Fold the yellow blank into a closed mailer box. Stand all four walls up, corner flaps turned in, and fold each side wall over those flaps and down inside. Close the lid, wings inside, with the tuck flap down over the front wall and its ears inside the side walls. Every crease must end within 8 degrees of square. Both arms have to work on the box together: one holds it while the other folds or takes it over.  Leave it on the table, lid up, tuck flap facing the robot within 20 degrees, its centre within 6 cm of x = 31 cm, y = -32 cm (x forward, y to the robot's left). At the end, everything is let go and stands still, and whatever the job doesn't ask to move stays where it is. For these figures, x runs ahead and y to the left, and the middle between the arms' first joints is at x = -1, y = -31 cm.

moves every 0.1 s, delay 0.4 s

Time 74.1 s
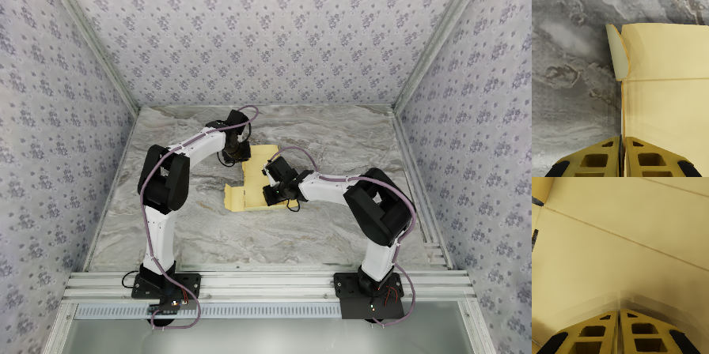C560 R502711353461587529587525543000 L477705390517594529598480505001

R518541480491501489500 L501460483512500499500
R518541480491501489500 L502466482512500499500
R518541480491501489500 L501472481512500499500
R518541480491501489500 L501476482511500499500
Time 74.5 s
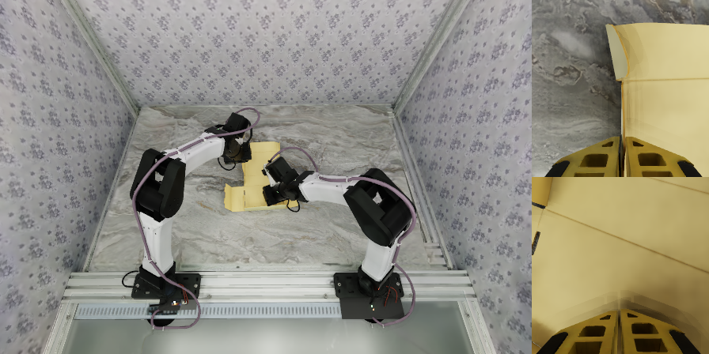C560 R501711353460587529586525543000 L478701389515590540598482503001

R518541480491501489500 L501480487508500499500
R518541480491501489500 L500484488506500499500
R518541480491501489500 L501486490506500499500
R518541480491501489500 L501486488507501499500
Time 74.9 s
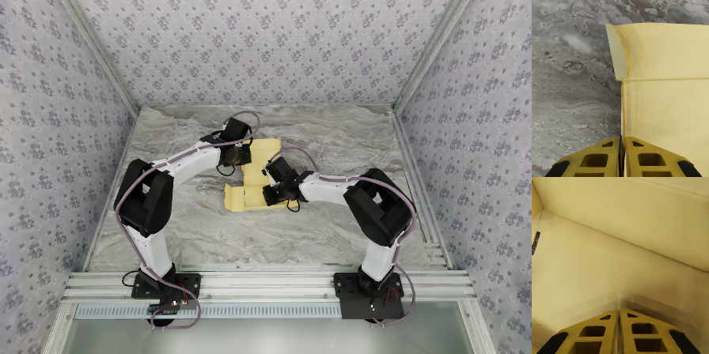C560 R501711353460587529586525543000 L478693384515585551598483501001

R518541480491501489500 L501488490505501498500
R518541480491501489500 L501490490504501498500
R518541480491501489500 L501491491505501499500
R518541480491501489500 L502492489505501499500
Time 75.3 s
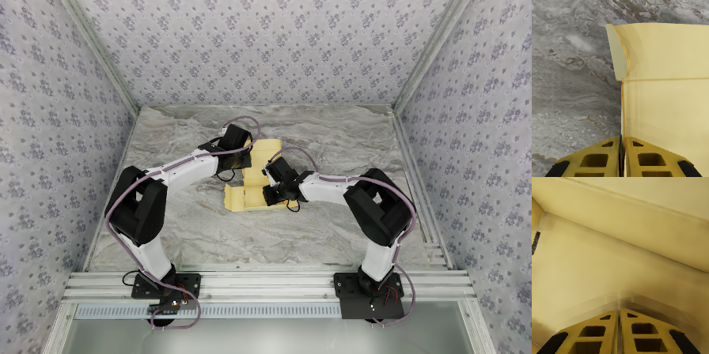C560 R501711353460587529586525543000 L478691380514581557599483499001

R518541480491501489500 L501493490504501499500
R518541480491501489500 L501494492
R518541480491501489500 L500495494
R518541480491501489500 L501495495
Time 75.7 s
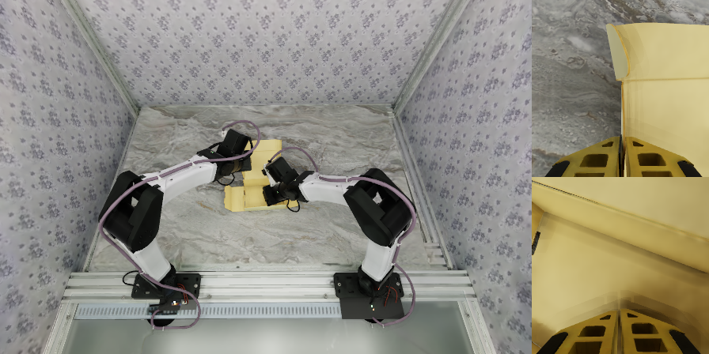C560 R501711353460587529586525543000 L478690378514577562599483498001

R518541480491501489500 L501495495
R518541480491501489500 L501495495
R518541480491501489500 L501495495
R518541481491501489500 L501495495
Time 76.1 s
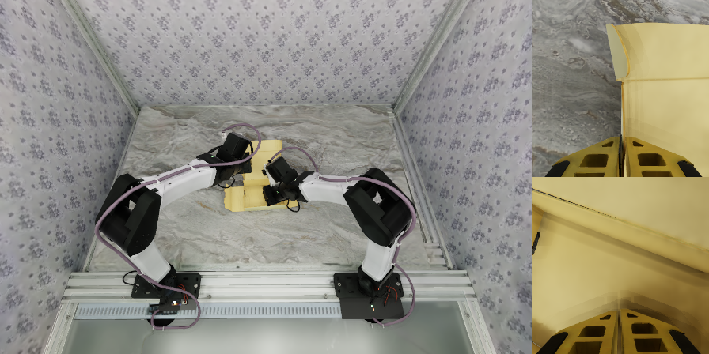C560 R501711353460587529586525543000 L478689377514576564599483498001

R518541481491501489500 L501495495
R518541480491501489500 L501496497
R518541480491501489500 L500496498
R518541480491501489500 L500496499
R518541480491501489500 L500496499
R518541480491501489500 L500495499
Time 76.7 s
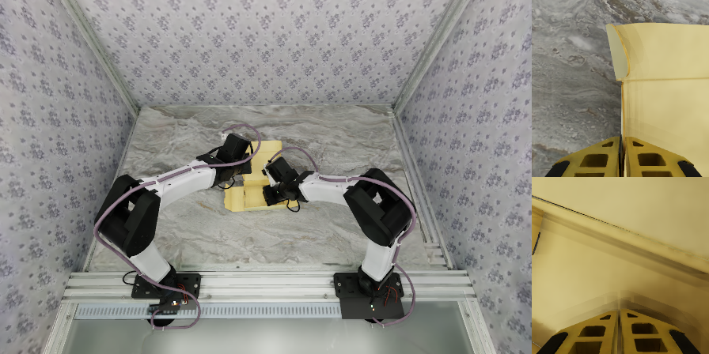C560 R501711353460587529586525543000 L478689376514576563599483498001

R518541480491501489500 L500496499
R518541480491501489500 L500495499
R518541480491501489500 L500496499
R518541481491501489500 L500496499
R518541480491501489500 L500496499
R518541480491501489500 L500495499
R518541480491501489500 L500496499
R518541480491501489500 L500496499
R518541480491501489500 L500496499
R518541480491501489500 L500496499
R518541480491501489500 L500496499
R518542480491501489500 L500496499
R518541480491501489500 L500496500
R518541480491501489500 L500495501
R518541480491501489500 L500495502
R518541480491501489500 L500495502
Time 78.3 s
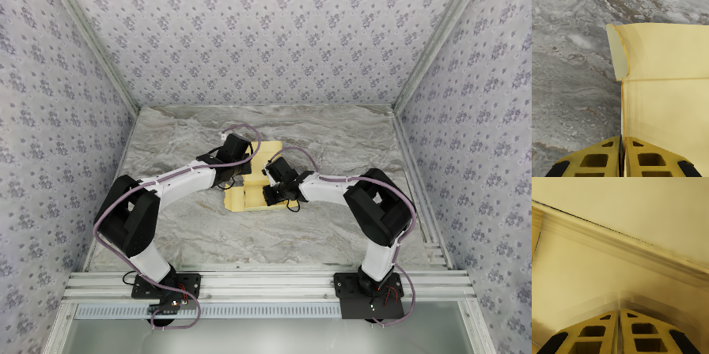C560 R501711353460587529586525543000 L478689376515576563598483498001

R518541480491501489500 L500495502
R518541480491501489500 L500496502502500500526
R518541480491501489500 L500497502501500500526
R518541480491501489500 L500498503501500500516
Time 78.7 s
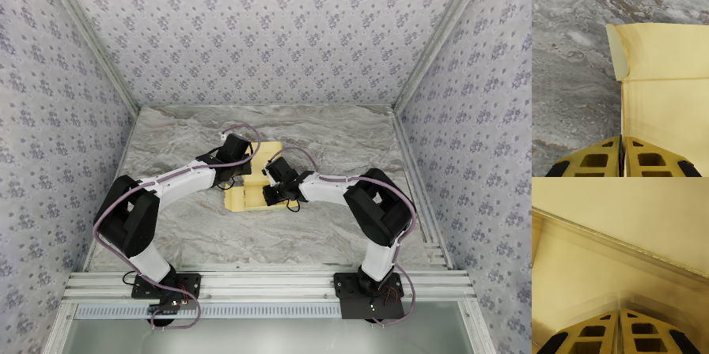C560 R501711353460587529586525543000 L478690376515577562598483498001

R518541480491501489500 L498499504
R518541480491501489500 L494480490
R518541480491501489500 L491461474
R518541480491501489500 L487463467495498499500
R518541480491501489500 L484476468488496497500
